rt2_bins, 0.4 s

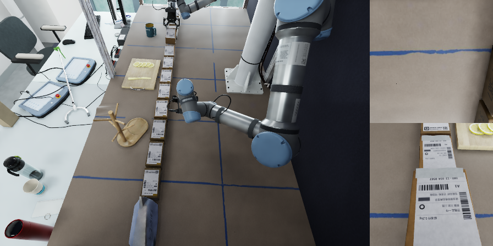R 567 -480 105, 1 50 -87, 100 -1 0, 79. L 421 353 133, 0 -48 -88, 100 -1 0, 87. Camera 408 1111 1003, 1 -57 -82, -100 -3 1

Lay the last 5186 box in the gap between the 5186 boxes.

0 128 128 113 128 128 128 142 128 128 128 128 128 128 0
